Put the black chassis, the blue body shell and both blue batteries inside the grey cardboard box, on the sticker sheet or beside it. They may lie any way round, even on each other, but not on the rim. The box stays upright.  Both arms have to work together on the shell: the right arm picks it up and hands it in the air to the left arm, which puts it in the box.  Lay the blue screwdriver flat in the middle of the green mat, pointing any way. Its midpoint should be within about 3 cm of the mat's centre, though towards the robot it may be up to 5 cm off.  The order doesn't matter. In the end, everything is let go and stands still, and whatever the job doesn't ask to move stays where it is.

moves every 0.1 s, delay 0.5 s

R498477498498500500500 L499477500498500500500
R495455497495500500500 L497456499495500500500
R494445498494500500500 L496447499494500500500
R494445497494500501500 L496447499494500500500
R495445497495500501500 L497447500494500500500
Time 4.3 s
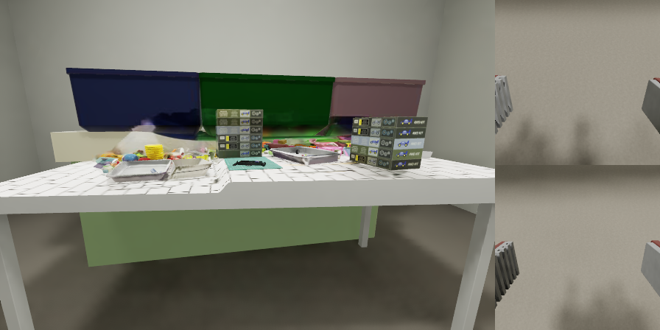C511 R589679380497568573600502503070e598639256 L398689365500566575600499501071e393641239 E500512

R495445497495500500500 L497447500494500501500
R494445497494500500500 L497446500494500501500
R493444498494500501500 L496445500495500500500
R493444498495499501500 L496445500495500500500
R494444497495499500500 L497445500494500500500
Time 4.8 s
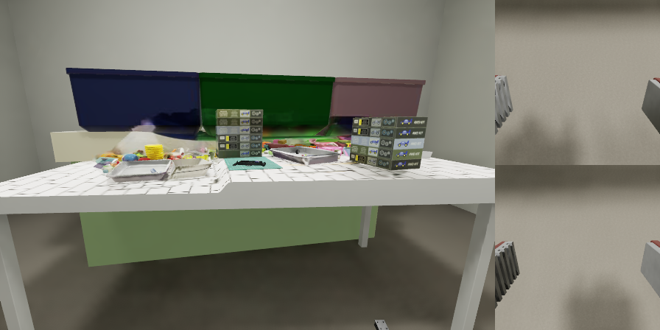C511 R587655377497575567600501502070e597635268 L397665365500572569600498501071e389639249 E500512

R494444497494500500500 L497444501494500500500
R493444497494500501500 L496444501495500500500
R493444497495499501500 L496445500495500500500
R493444497495499500500 L497445500495500500500
R492443496495499500500 L497444500495500500500
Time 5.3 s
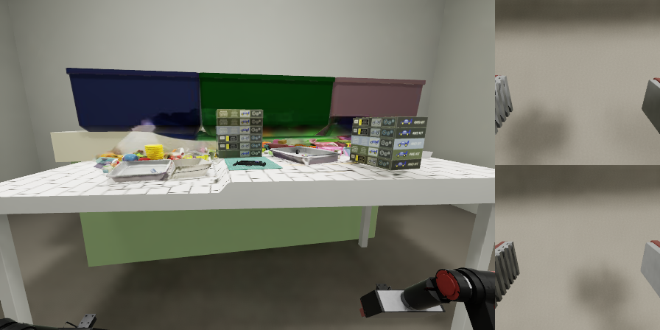C511 R585626376498581558600501501070e595621290 L396637364500579561600499501071e386630273 E500512

R492447495499499501500 L497444500494500500500
R494466498496499501500 L498465500497500500500
R495489499496500501500e467480498 L498465499497500500500
R495497500e487493499 L498477498496500501500
R496500499 L499488501
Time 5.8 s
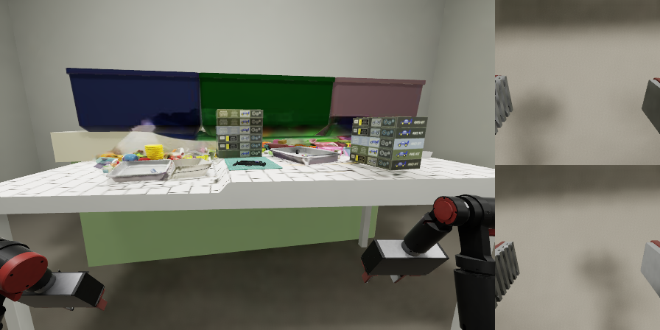C511 R583598374499587550600501500070e592598309 L394608364500585553600499501071e387610298 E500512

R498500499
hold
R498500500
R497500500
R497500500
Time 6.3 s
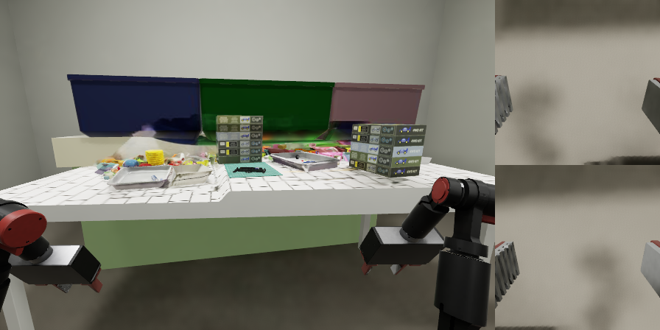C512 R588598373500588547600501499070e584596312 L399603366500588548600500500071e393603308 E500512

R498500500
R498500500
R498500500
R497500499
R497500499
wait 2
R497481497503499501500 L499478499498500500500
R497478498500499501500 L499478499
R498486501495500500500 L500488501
R497477498500500500500 L498477500498500500500
R498477498499500500500 L498477499
R499487500495500500500 L500488500
R497476497500499500500 L499477499497500500500
R497477498499500500500 L498477500e492471501
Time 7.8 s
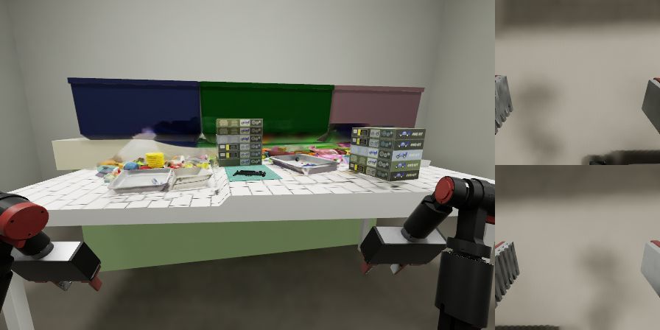C511 R585594375498588547600502500070e581592314 L397598368500589546600500500071e391597312 E500512

R499487501495500500500 L499488501e490484494
R497477498499500500500 L498477499497500500500
R497476497499500500500 L499477499
R499486500495499500500 L500488501
R498476498500499500500 L498477499498500500500
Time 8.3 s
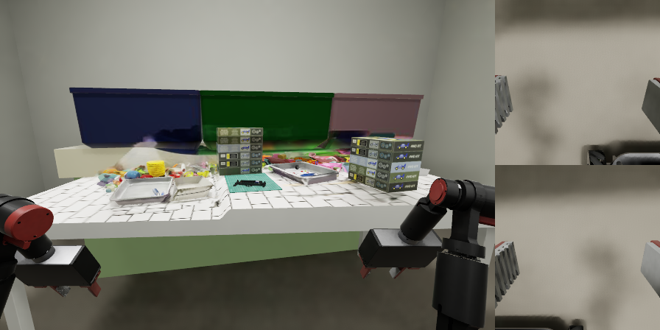C511 R584597373498590544600502500070e580595313 L395602366500591542600500501071e390600309 E500512

R497477498499500500500 L498477499
R499487500495500500500 L500488501
R497476497500500501500 L499477499497500500500
R497476498499500500500 L498477499
R499487501495500500500 L499488501e492484494
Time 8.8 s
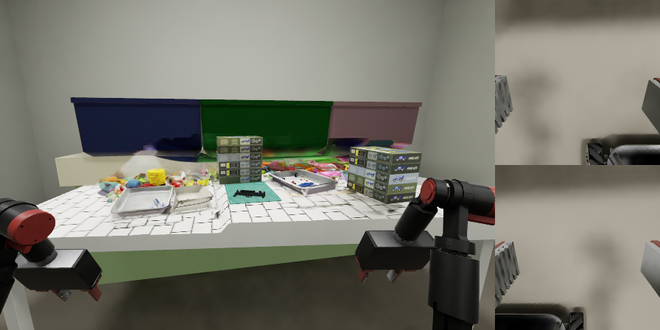C511 R586602373498592540600501502070e584596313 L398607364500592539600500502071e392603306 E500512

R498477498499500500500 L499477499497500500500e492472501
R497476497499500500500 L499477499
R498487500495500500500 L499488501
R497477498500500500500 L498477500498500500500
R497476498499500500500 L498477500
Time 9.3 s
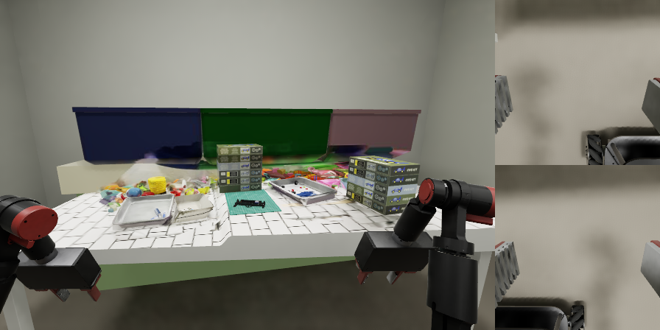C511 R581604371499593537600502500070e578596313 L394610368500593537600500500071e386602310 E500512

R499486500495500500500 L500488500
R498477497499499501500 L499477499497500500500
R497476498499499501500 L498477499
R498487501496500500500 L499488501
R497477498500500500500 L499477499497500500500
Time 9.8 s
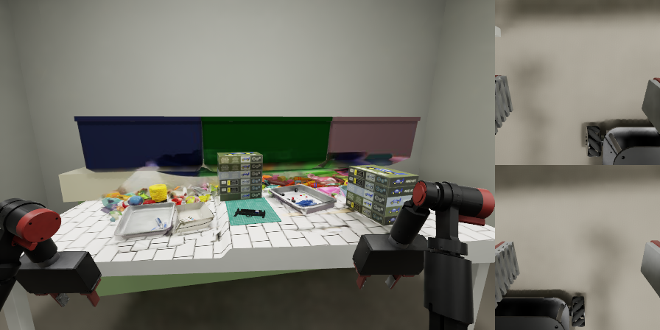C511 R583607371498594534600501501070e581599313 L396614365500594533600500502071e388605307 E500512

R498477498499500500500 L499477499e494471500
R499486500495500500500 L500488501e492483493
R497476497499500500500 L498477499498500500500
R497476498499500500500 L498477499
R499487501495500500500 L500489501
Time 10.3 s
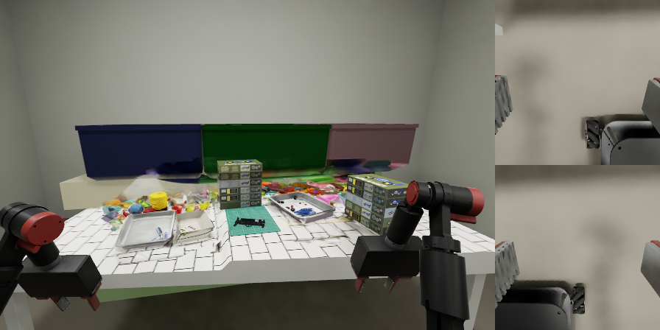C512 R583607372498595530600502501070e581595314 L396614367500596530600500501071e388603308 E500512

R498477497499500500500 L499477499497500500500
R497476497499500500500 L498476499
R498487501496500500500 L499488501
R498476498500499501500 L499477499497500500500
R498476497499499501500 L499477500
